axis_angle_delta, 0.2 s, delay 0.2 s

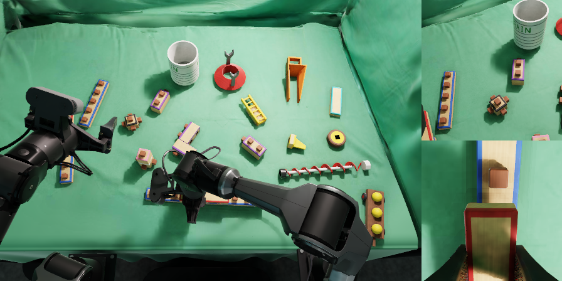R 181 27 50, 0 0 -100, 100 -7 0, 31. L 287 231 299, 80 -19 -57, -31 -94 -12, 100. Camera 0 0 851, 38 -2 -92, -2 -100 1

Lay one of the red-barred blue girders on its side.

right position: 0.1 -0.1 0.2; rotation: 0.74 -0.22 -0.63 0.7; gripper: 0.0
left position: 0.0 0.0 0.0; rotation: -0.57 0.43 0.70 0.1
